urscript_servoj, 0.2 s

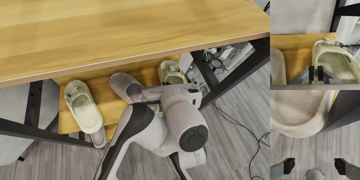R joints 0 -39 -1 -158 -1 119 44, 332 -253 317, 1 0 -100, 1 -100 0, 78. L joints 15 7 -65 -74 41 119 -2, 519 -161 745, 80 -15 -58, -15 -99 5, 7. Camera 290 12 1216, 44 -9 -89, -22 -98 -1
servoj([0.0035, -0.6842, -0.0089, -2.7499, -0.0141, 2.0777, 0.7743]) # right
rq_move(0) # right
servoj([0.2598, 0.1147, -1.1360, -1.2952, 0.7132, 2.0837, -0.0343]) # left
rq_move(233) # left

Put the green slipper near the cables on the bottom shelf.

servoj([0.3126, 0.0429, -1.1349, -1.3130, 0.6197, 2.0918, 0.0114]) # left
rq_move(255) # left
